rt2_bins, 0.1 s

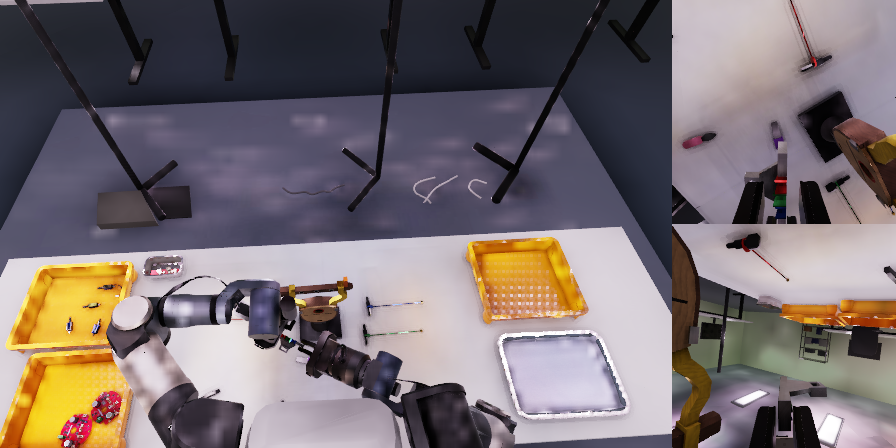R 261 60 213, 49 81 -33, -87 48 -12, 8. L 294 133 262, 16 5 -99, 87 -48 12, 19. Camera -98 -22 1317, 57 -2 -82, -5 -100 -1

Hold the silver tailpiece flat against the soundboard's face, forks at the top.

0 128 128 128 128 128 128 255 128 128 128 128 128 128 141
